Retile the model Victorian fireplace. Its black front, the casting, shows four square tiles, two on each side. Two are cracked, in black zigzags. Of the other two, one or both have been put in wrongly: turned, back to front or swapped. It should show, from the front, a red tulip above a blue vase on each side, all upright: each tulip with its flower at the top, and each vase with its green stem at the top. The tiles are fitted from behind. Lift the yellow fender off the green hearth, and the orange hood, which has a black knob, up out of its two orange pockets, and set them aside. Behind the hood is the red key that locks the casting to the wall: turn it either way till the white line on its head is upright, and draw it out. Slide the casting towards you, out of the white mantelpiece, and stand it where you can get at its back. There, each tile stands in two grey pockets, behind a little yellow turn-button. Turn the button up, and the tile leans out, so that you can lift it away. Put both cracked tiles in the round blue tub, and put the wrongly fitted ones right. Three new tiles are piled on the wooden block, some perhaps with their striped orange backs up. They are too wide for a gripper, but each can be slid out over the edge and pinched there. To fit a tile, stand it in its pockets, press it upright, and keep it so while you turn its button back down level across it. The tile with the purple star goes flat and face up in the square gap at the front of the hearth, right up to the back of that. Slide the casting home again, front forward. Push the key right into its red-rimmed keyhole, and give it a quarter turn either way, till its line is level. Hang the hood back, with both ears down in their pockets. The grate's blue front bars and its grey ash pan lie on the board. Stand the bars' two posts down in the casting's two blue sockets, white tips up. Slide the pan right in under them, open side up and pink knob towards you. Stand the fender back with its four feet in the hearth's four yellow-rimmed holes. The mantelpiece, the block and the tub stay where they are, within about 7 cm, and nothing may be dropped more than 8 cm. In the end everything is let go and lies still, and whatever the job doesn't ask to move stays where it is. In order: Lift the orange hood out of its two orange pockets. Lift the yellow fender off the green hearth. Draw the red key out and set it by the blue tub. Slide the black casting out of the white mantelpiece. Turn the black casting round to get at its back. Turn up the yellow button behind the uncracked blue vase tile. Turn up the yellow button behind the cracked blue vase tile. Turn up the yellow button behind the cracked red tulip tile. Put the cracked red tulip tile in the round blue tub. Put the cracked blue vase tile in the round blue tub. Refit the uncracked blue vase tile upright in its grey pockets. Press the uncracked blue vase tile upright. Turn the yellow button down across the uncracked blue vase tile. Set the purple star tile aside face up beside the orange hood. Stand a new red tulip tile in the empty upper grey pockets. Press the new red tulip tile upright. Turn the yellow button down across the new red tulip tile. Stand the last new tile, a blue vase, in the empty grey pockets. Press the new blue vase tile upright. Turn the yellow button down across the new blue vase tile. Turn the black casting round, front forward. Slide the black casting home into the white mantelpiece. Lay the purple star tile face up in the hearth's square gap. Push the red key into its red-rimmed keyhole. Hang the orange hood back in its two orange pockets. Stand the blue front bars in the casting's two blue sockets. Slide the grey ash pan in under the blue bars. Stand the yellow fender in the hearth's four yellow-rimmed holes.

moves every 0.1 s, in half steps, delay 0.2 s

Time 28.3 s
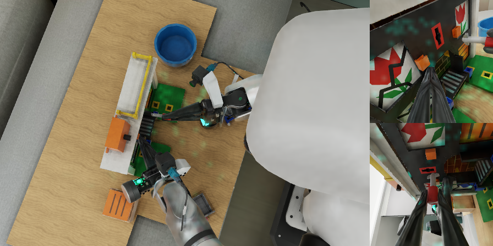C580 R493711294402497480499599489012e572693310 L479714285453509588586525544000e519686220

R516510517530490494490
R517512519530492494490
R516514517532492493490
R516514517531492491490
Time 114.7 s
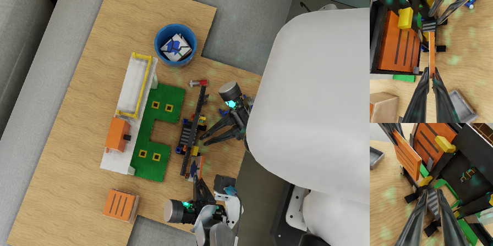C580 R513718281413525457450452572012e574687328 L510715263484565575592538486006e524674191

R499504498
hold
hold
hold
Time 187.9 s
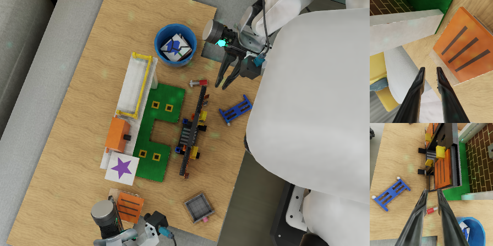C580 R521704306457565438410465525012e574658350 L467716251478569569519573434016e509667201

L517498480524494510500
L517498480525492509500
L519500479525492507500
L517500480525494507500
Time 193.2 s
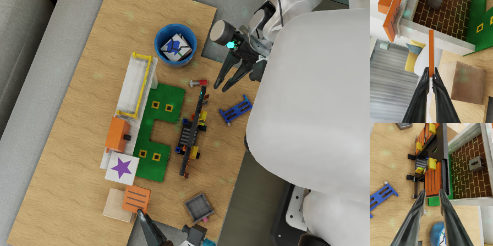C580 R521700304445556438419446522017e577657350 L482710247450504587536592516005e538687199

R502494495499500509500 L515482511514496470495
R502494495500498506500 L515482511514498470495
R500496496500498506500 L514480512512498473495
R501494497501500508500 L514480512512496471495
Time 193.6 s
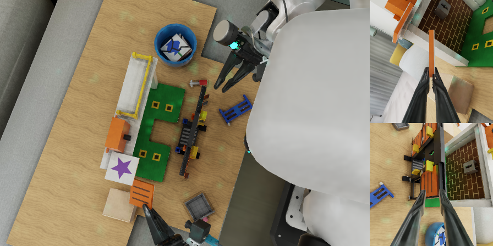C580 R521699303442553438423440521017e578657350 L485706249450507586555580525006e542686197

R501494497499500509500 L514482512514496470495
R500496496499500509500 L514482513514496470495
R502496495501500508500 L514480513512496471495
R502496495500498506500 L515480511512498473495
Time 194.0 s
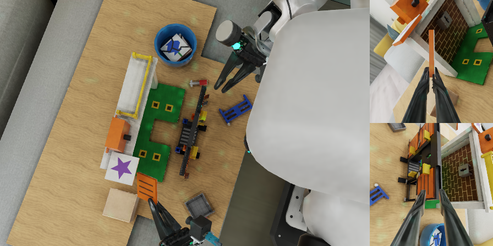C580 R521697303439549438427435521017e578656350 L488702252449511586570562534006e546686197

R501496497500498506500 L515480511512498473495
R501494497501500508500 L514480512512496471495
R502494495501500508500 L514480513514496470495
R500496496501500508500 L514480513514498472495e502494490
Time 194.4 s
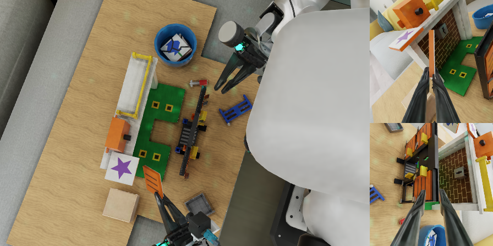C580 R521696302437546438430431519017e578656350 L491699255450514586581542540006e549687198

R501496497499500509500 L515480511512498473495e498492486
R503496497499498509500 L516484513510498472495
R502496495500498506500 L516482513514496470495
R500494496500500506500 L516480513514496470495
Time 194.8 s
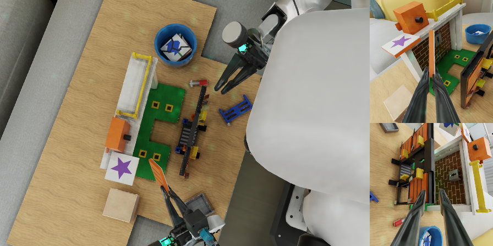C580 R520695302434543438435426519017e579656350 L493695257451516586587522545006e550687198

R500494496501500508500 L514480513512498471495
R501496497501498508500 L514480512514498470495e500500500
R501496497499498509500 L514480513514496470495
R501494497499500509500 L517482515512498471495
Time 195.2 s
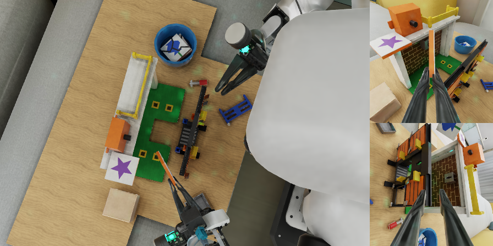C580 R520693301432539437440422517017e579657350 L497691261454519587588494548006e552687200

R501496497501500508500 L517482515514498470495
R502496495501500508500 L517482515515496468495
R502496495500500506500 L517484515515496468495
R500494496500498506500 L517484515515498468495
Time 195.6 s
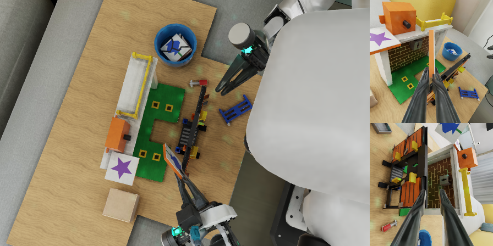C580 R521692300430534437445418516017e579657350 L500687264456521587582470548006e553688201

R500494496499500509500 L518486516516498467495
R500494496499500509500 L518488516515496468495
R501498497 L510494509507498482495
R501498497500500504500 L510496509507498482495
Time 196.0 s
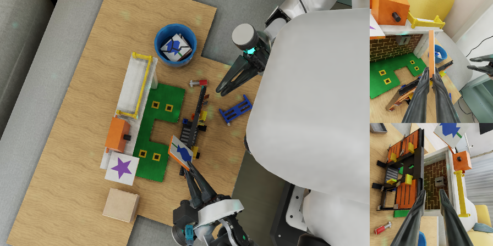C580 R521691300428530437451414515017e579657350 L504684267459522589570445546006e555689204

R500496496500500506500 L514498512511498474495
R500496496 L513496510511498480495
R501496497500498504500 L509500507508498483495
R501496497 L510504509508498479495
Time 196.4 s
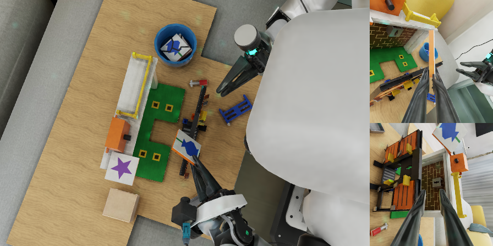C580 R521690299427528437454413515017e580657350 L506684269461522589559432543006e557690207

R501498497500500504500 L510506509508498479495
L509506505507500486495
R501500497499500503500 L507506506505500487495
R499498498 L507506506503498488495
